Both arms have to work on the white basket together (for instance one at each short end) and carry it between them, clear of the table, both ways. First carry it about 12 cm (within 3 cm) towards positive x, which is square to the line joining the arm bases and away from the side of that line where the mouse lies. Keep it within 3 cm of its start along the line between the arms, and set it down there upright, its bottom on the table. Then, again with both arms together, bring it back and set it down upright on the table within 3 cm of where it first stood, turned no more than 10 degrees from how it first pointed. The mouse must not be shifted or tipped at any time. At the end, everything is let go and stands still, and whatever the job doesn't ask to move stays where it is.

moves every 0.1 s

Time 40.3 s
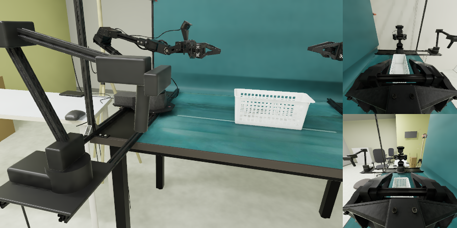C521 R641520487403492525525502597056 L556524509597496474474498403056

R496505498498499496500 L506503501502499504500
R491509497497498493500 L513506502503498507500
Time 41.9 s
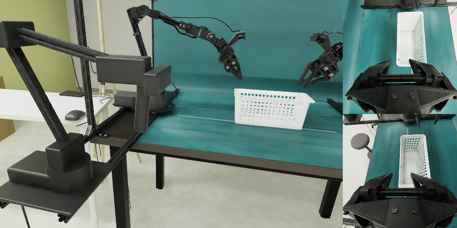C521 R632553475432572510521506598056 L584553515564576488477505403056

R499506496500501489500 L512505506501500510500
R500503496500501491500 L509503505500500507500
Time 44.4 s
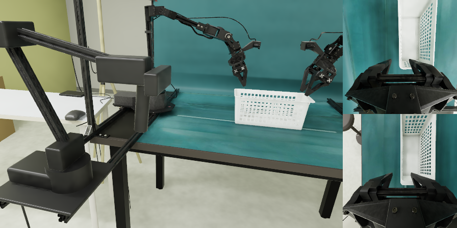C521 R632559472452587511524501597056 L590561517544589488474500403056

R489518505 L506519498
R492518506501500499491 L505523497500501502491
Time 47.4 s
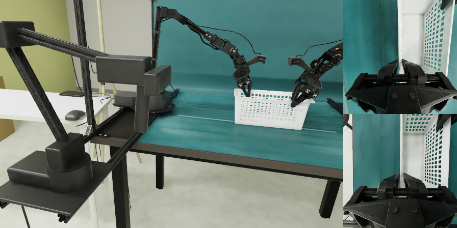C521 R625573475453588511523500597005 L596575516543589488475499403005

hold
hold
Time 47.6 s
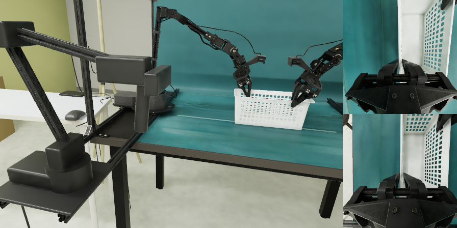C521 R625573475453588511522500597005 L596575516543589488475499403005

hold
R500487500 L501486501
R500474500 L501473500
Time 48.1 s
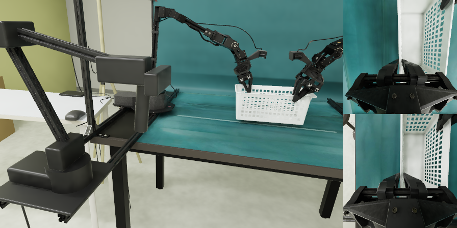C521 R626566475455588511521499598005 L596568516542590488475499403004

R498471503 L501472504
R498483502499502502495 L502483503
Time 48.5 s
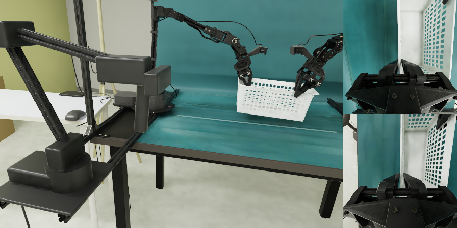C521 R627562475455589511522499598005 L595566517540591488475499403002

R495490501499501503495 L505487500500500496500
R495491500 L504487500500501496499
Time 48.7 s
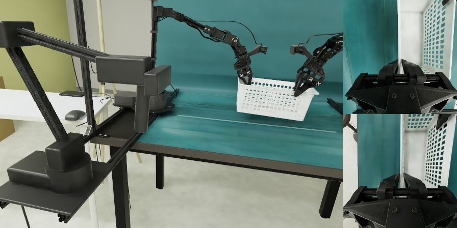C521 R627562475455589511522499597005 L595565517541590488475499403002

R496492501 L504490500500500497499
R496494500 L504491500
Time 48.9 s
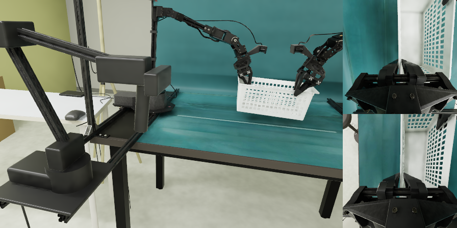C521 R627561475455588511522500597006 L595565517541590488475499403002

R497496501 L504493500
R498497501 L504494499
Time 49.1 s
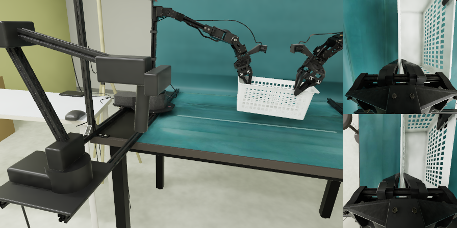C521 R626561475454588511523500597006 L595564517542590489474500403002

R498498501 L503495499
R498498501 L502497499
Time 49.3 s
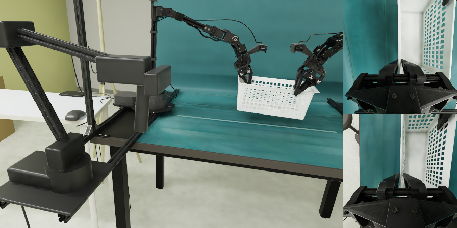C521 R626561475454588511523500597006 L596564517542590489474500403002

R498498501 L502497499
R498499501 L502497499
R498499501 L502498499
R502497515 L506495513
R506493530 L509492527
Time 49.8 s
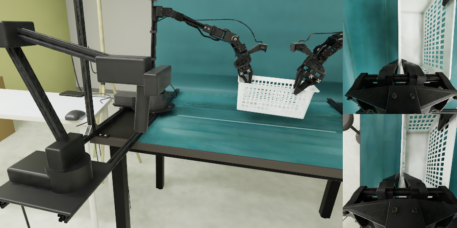C521 R627559477453588510522500598006 L596563520542590489473501404002

R506495527 L508493524
R507500530 L509499525
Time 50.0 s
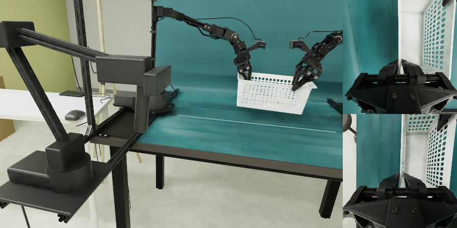C521 R628558483452587511523500597006 L597561525543590490473502404002

R509504531 L511503527
R510506537 L512505532
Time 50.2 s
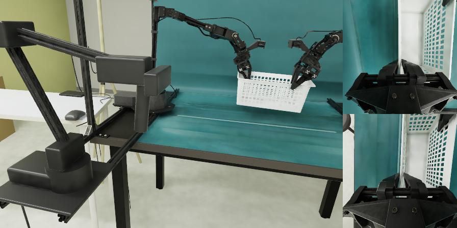C521 R629558489452587511522500597006 L599561531543589490473502404002

R511511537 L512510533497498501499
R511516535 L512515530497498501499
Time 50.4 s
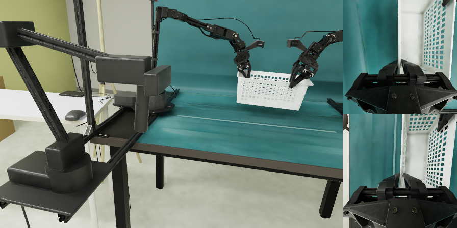C521 R631558496453587512522499597006 L601561538544589490473502404002

R509518530 L511517525497498501499
R507523519 L508523514496498501499
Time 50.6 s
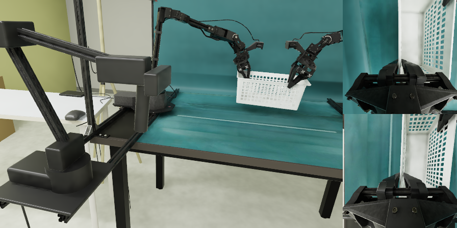C521 R632560501452587512523499597006 L602563544544589490473503404002

R505526511 L506526504496499501499
R504527505 L504526499496499501499
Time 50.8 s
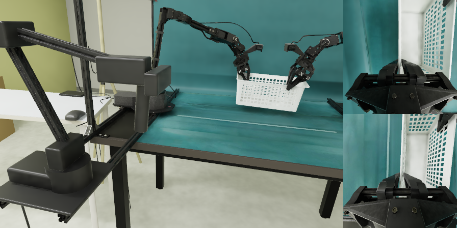C521 R632563503452587512523499597006 L603566546544589490472503404002

R503525503 L503523496496498501499
R503519500 L502518493496498501499
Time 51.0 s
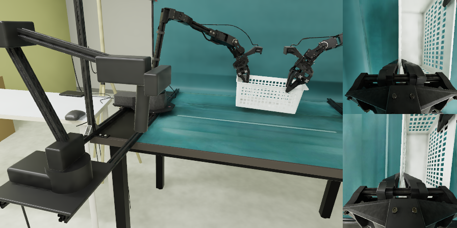C521 R632566504452587512523499597006 L603569547544589490472503404002

R502517498 L502517491496498501499
R502517497 L502516489496499501499
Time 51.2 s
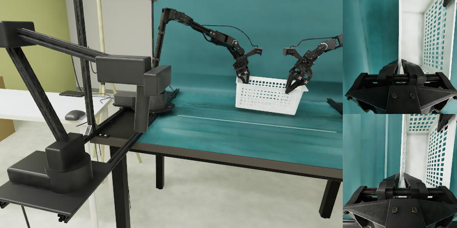C521 R632567505452587512523499597006 L603570548544589490473503404002

R502517497 L501517489496499501499
R502517496 L501517488496499501499
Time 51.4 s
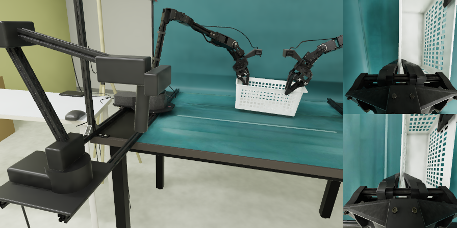C521 R632569505452587512524499597006 L603572548544589490473503404002

R503518497 L501516489496498501499
R503517497 L501516489496499501499
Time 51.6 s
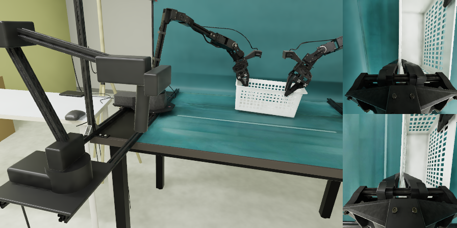C521 R632570505452587512524499597006 L603573548544589490473503404002

R502513496 L501513488496499501499
R503510496 L501510488496499501499
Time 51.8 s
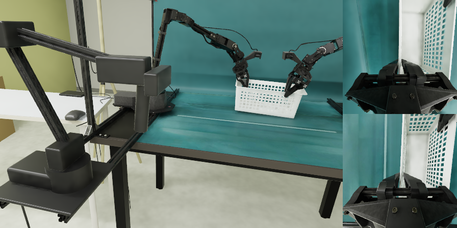C521 R632571505452587512524500597006 L603574548544589490473503404002

R503509496 L501509488496498501499
R503509496 L501508488496498501499
R503509496 L500508488496499501499
R503509496 L500508488496499501499
R503509496 L501508488496499501499
R503509496 L501508488496499501499
R503509496 L501508488496499501499
R503511496 L501511488496499501499
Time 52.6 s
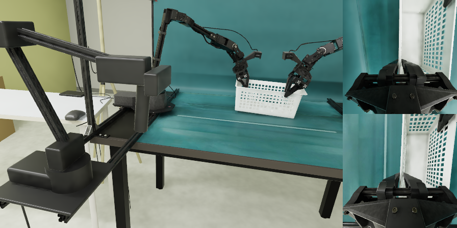C521 R632571505452587512524500597006 L603574548544589490473502404002

R503513496 L501514488496499501499
R503514497 L500516488496499501499
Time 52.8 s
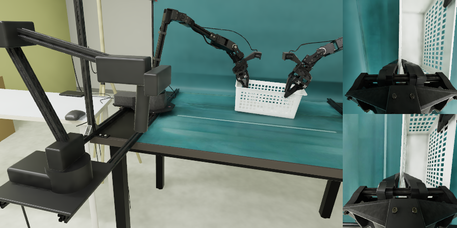C521 R632571505452587512524500597006 L603575548544589490473503404002

R503513496500499498525 L500514487496498501530
R503512496499499497525 L500513487496498502530
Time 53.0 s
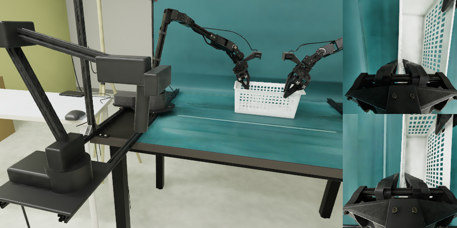C521 R632572505451586513525499597019 L605574547546588489474502404019

R505512494499498497518 L497513487497500503520
R506512493499498496500 L494514494497499504500
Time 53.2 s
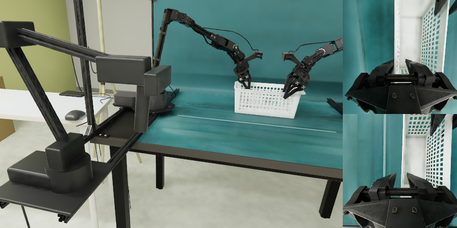C521 R631572505451586513525499597029 L605574545547588489473502404030

R506511493499498496500 L494514497497499504500
R506511492499498496500 L493515496498499505500
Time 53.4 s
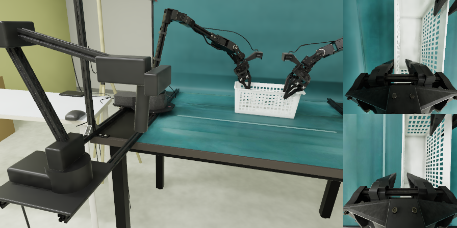C521 R632573506452587514525499597029 L605575545546588489474501404031

R505509494499498497500 L494513496498500505500
R503507494499498498500 L495510497499500503500
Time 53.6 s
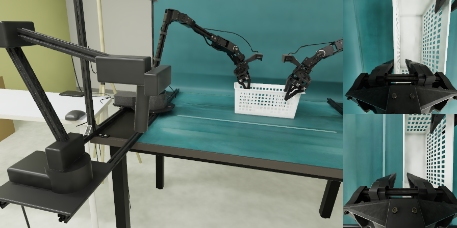C521 R633574505453587513525499597029 L604577545545589488474500403031

R502503496 L496506498
R501502497 L498504499
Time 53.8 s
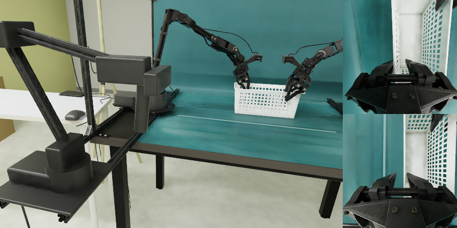C521 R633575504453588512524499597029 L603578545544589488474499403031

hold
hold
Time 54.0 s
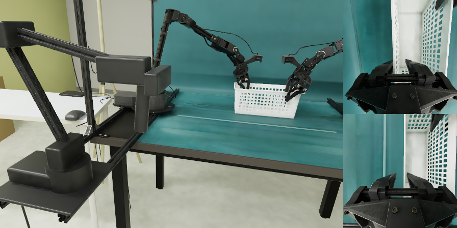C521 R633575504453588512524499597030 L603578544543589487474499403031

hold
hold
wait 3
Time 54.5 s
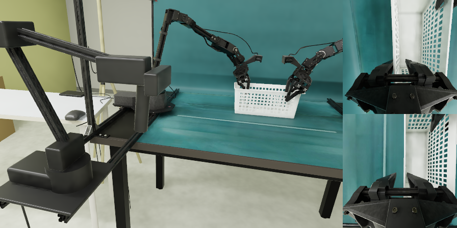C521 R633575504453588512524499597030 L603578544543589488474499403031

R501496505500500500495 L502492507500500500494
R502491511500500500495 L503486514500500500494
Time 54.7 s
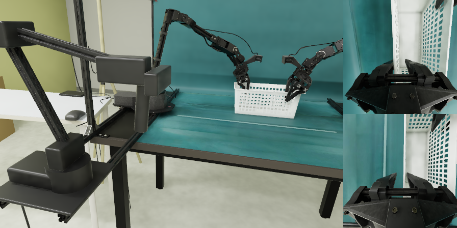C521 R633575504454588511522500598027 L603578544543590487473499404027

R502491511500501500471 L503487513500500500471
R499491510500502501474 L503490510500499499474
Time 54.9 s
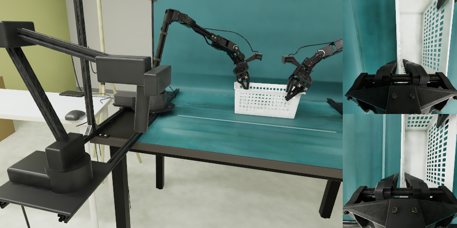C521 R634575505455589511523500597013 L603576546542590487473498404012

R497492507501501502487 L503494506500499499488
R496493505501502503494 L504494504
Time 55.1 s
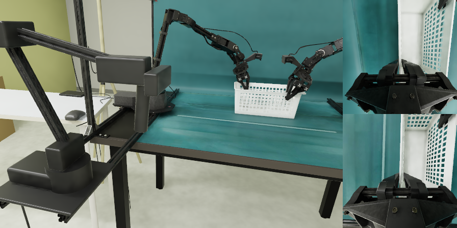C521 R635574505455589511521499598006 L603576546542590486474497403003

R496493505500502502494 L503495503
R496493505500502502494 L504494504
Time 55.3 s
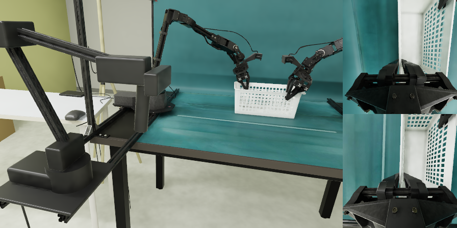C521 R635574505455589511521499598006 L603576546542590486474497403003

R496480504500502502494 L504481504
R496468504500502502494 L503470503
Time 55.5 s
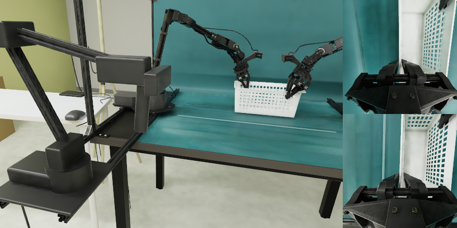C521 R634572506456589510522500598006 L604574547542590486475497403003

R497461501 L501462499
R496460499 L500459496
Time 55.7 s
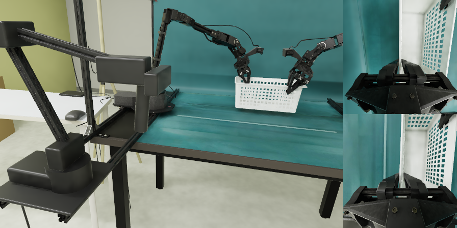C521 R635566506456589511523500597006 L604568547542590486475497403003

R496471500501501503494 L500472497
R496484499 L500484497
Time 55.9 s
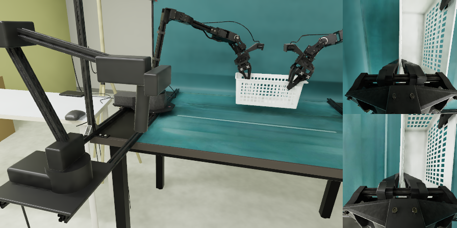C521 R635562506456589511523499597006 L604564547542590486475497403003

R496491500 L500492497
R496492500 L500493498
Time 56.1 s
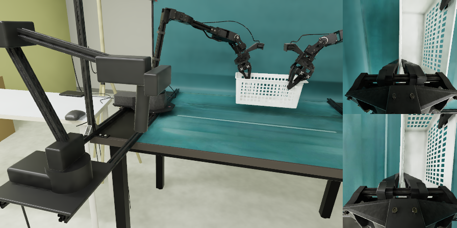C521 R635562506456589511523499597006 L604564547542590487475497403003

R496493500 L501493498
R496493500 L501493498
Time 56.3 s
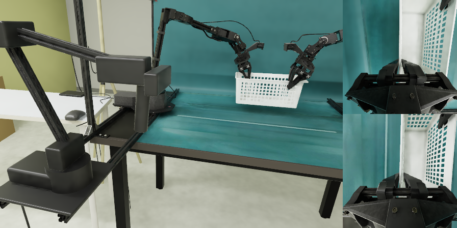C521 R634562506455589511523499597006 L604564547542590487476497403003

R497494500 L501494498
R497495500 L501496498
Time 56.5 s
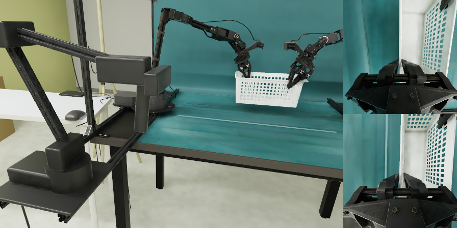C521 R634561506455588511523499597006 L604563547542590487475498403003

R498497500 L501498497
R498498500 L501498498
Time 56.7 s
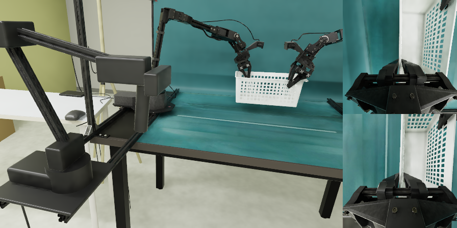C521 R634561506454588512523499597006 L604562547543589487475498403003

L501500498
L501500498
L501500498
R496497486 L498497484
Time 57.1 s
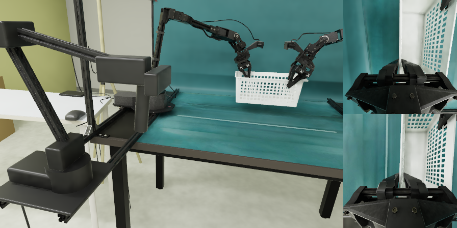C521 R634560505454588511524500597006 L604562547543589487475498403003

R492494472 L494494470
R493495473 L493496470
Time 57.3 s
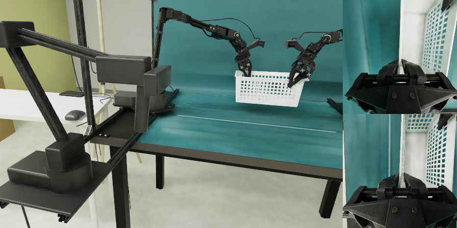C521 R632559500453588511525501597007 L603561542543589488474499403003

R493499471 L492500467
R494503470 L491503464
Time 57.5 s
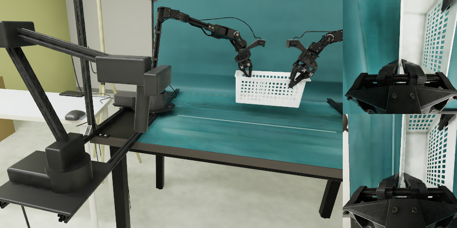C521 R630558494453588511525501597007 L602560537544589488474500403003

R492505464 L489506458
R496505476 L492505470
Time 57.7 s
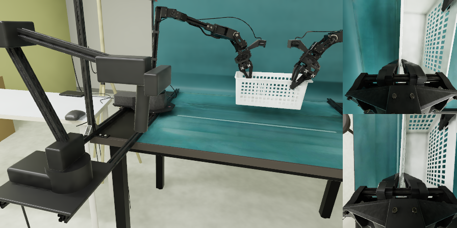C521 R628558487453588510525502597007 L600560530543589488474499403004

R496511477502498498494 L492511472
R496516476503499498494 L491516470
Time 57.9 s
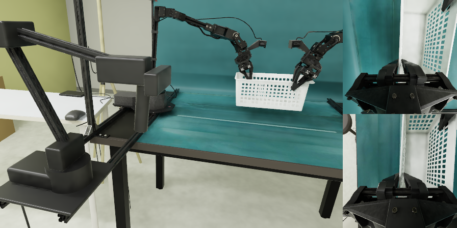C521 R627558483453588510525502597007 L599561526544589488474500403004

R494519472503499499493 L490518466
R497525481503498499493 L492524476
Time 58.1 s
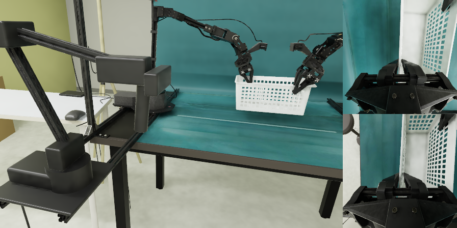C521 R626561476452587509525503597007 L597563519544589487474499404004

R499528493503498498493 L495527489
R501528500503499498493 L497526496
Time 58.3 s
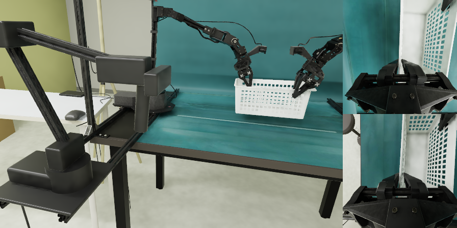C521 R625564474452587509524503597007 L597566517544589488473500404004

R503526501503499497493 L498525496
R503523502503499497493 L498522496
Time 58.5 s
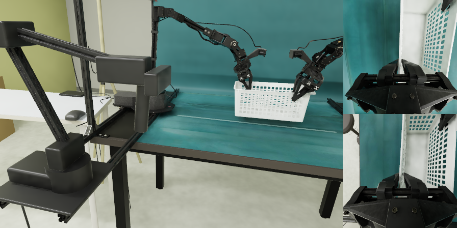C521 R625566474452587510524503597007 L596568517544589488473500404004

R504521504503498497493 L499520498
R504519505503498498493 L499519501
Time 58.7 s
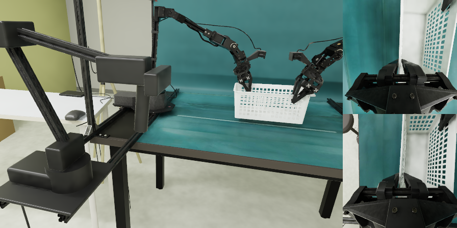C521 R624568473452587509524503597007 L596571516544589488473500404004

R504519506503499498493 L499518501
R505518506503499497493 L499517502
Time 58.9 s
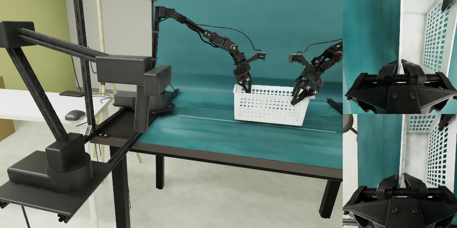C521 R624570473452587509524503597007 L596572516544589488473500404004

R505518506503498497493 L500517501
R505516506503498497493 L499516501
